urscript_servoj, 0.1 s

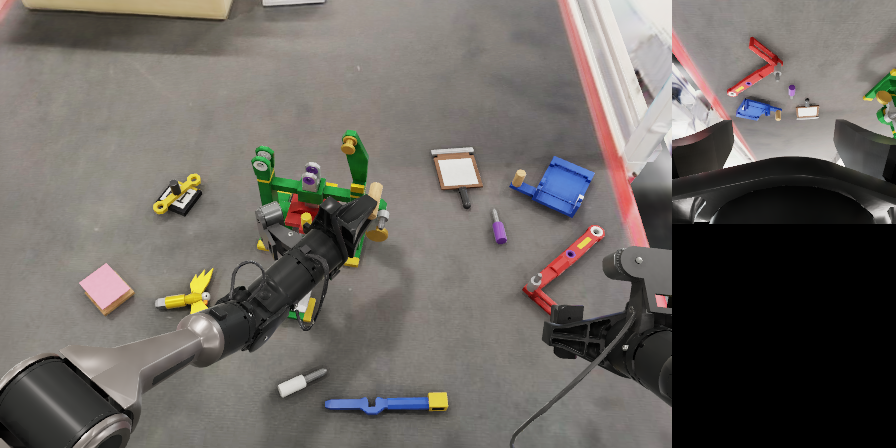R joints -2 60 -52 0 48 0, 278 -313 230, 61 -1 -79, 4 100 2, 85. L joints -36 121 -69 8 -46 -97, 459 -61 182, 74 -67 -1, 0 1 -100, 17. Camera 22 -23 795, 56 0 -83, 1 -100 0
servoj([-0.0397, 1.0434, -0.9001, 0.0031, 0.8335, -0.0006]) # right
rq_move(1) # right
servoj([-0.6251, 2.1187, -1.2030, 0.1477, -0.7997, -1.6960]) # left
rq_move(205) # left

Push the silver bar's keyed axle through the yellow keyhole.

rq_move(0) # right
servoj([-0.6184, 2.1308, -1.2263, 0.1577, -0.7830, -1.7109]) # left
rq_move(255) # left
